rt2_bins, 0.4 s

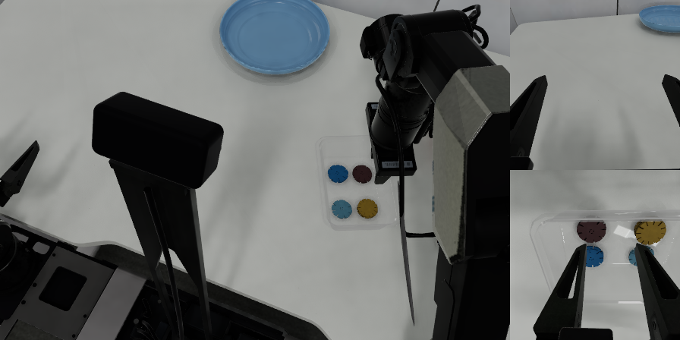R 306 -161 59, -1 0 -100, -92 -40 1, 41. L 123 325 116, 100 -3 -3, -3 -100 -6, 97. Camera -92 -132 690, 45 18 -87, 37 -93 0

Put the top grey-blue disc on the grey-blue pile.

0 113 92 131 128 128 126 146 128 128 128 128 128 128 0
